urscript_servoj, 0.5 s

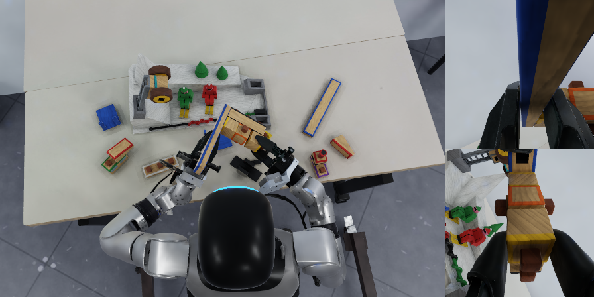R joints 2 -16 -2 -27 -33 -33 22, 253 -53 165, 65 74 17, 20 -39 90, 31. L joints -25 54 -48 -16 -7 -39 34, 258 45 205, 63 -51 59, -45 -86 -26, 16. Camera -32 36 1013, 31 -1 -95, -4 -100 0
servoj([0.0279, -0.2870, -0.0297, -0.4762, -0.5813, -0.5837, 0.3843]) # right
rq_move(159) # right
servoj([-0.4295, 0.9418, -0.8377, -0.2877, -0.1234, -0.6860, 0.5968]) # left
rq_move(206) # left

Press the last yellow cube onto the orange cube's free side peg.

servoj([-0.0553, -0.2965, -0.0098, -0.4575, -0.5499, -0.5608, 0.4208]) # right
rq_move(200) # right
servoj([-0.4334, 0.9523, -0.8412, -0.2908, -0.1286, -0.6801, 0.5972]) # left
rq_move(255) # left
